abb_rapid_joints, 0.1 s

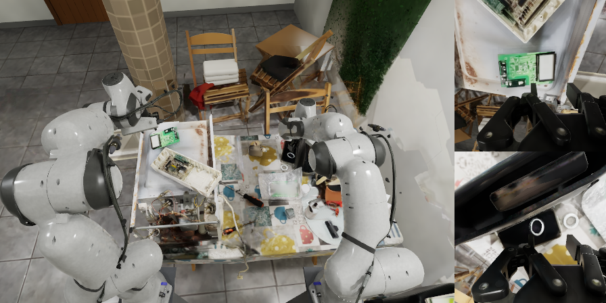R joints 7 57 -5 -84 4 139 -50, 701 -320 126, -2 -3 -100, -76 64 -1, 55. L joints 26 5 -22 -124 -3 139 -8, 595 386 423, 19 -5 -98, -23 97 -9, 52. Camera -137 34 1319, 56 1 -83, 0 -100 -1
T_ROB_R: MoveAbsJ [7.2,56.8,-5.2,-83.6,4.3,139.4,-50.0], vmax, fine, tool0;
T_ROB_R: g_MoveTo 55.0;
T_ROB_L: MoveAbsJ [26.5,4.9,-21.9,-123.7,-3.3,138.9,-7.9], vmax, fine, tool0;
T_ROB_L: g_MoveTo 52.1;

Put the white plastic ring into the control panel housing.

T_ROB_R: MoveAbsJ [5.6,61.6,-3.6,-79.3,5.0,140.6,-52.1], vmax, fine, tool0;
T_ROB_R: g_MoveTo 54.6;
T_ROB_L: g_MoveTo 52.2;
